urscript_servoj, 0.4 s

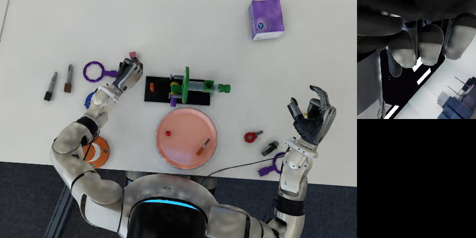R joints 18 -54 -20 -22 17 9 -19, 302 -279 269, 80 56 -20, -57 63 -53, 39, tips -15 -72 126, -14 -123 125, -1 -82 78, 13 -84 74, 29 -88 66. L joints -34 51 -73 26 85 33 21, 392 185 54, 73 24 -64, 43 -89 16, 33, tips 20 67 134, 18 113 133, 20 80 83, 32 82 74, 44 86 63. Camera 132 -11 899, 12 2 -99, 13 -99 0
servoj([0.3213, -0.9374, -0.3411, -0.3837, 0.2946, 0.1646, -0.3300]) # right
rq_move(140) # right
set_thumb([-0.015, -0.072, 0.126]) # right
set_index([-0.014, -0.123, 0.125]) # right
set_middle([-0.001, -0.082, 0.078]) # right
set_ring([0.013, -0.084, 0.074]) # right
set_little([0.029, -0.088, 0.066]) # right
servoj([-0.5946, 0.8966, -1.2793, 0.4575, 1.4850, 0.5782, 0.3722]) # left
rq_move(156) # left
set_thumb([0.020, 0.067, 0.134]) # left
set_index([0.018, 0.113, 0.133]) # left
set_middle([0.020, 0.080, 0.083]) # left
set_ring([0.032, 0.082, 0.074]) # left
set_little([0.044, 0.086, 0.063]) # left

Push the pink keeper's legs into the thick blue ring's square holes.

rq_move(136) # right
set_thumb([-0.014, -0.072, 0.126]) # right
set_ring([0.013, -0.084, 0.073]) # right
servoj([-0.6530, 0.7985, -1.3292, 0.6597, 1.5921, 0.5790, 0.4488]) # left
rq_move(162) # left
set_middle([0.020, 0.080, 0.082]) # left
